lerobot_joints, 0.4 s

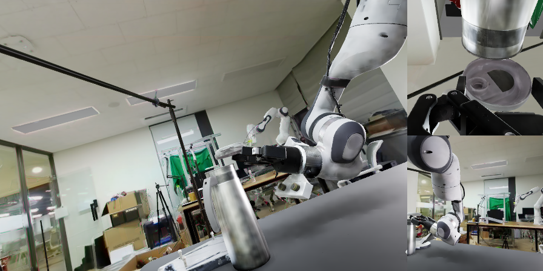R joints -28 61 37 -98 71 88 -146, 559 304 251, -17 90 40, -98 -19 0, 80. Camera 18 389 207, 98 -3 22, 4 -95 -32
{"j1.pos": -28.0, "j2.pos": 61.5, "j3.pos": 37.4, "j4.pos": -97.9, "j5.pos": 71.0, "j6.pos": 88.5, "j7.pos": -145.6, "grip.pos": 92}

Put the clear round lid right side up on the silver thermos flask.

{"j1.pos": -25.3, "j2.pos": 62.7, "j3.pos": 38.3, "j4.pos": -97.9, "j5.pos": 72.9, "j6.pos": 92.1, "j7.pos": -147.5, "grip.pos": 47}
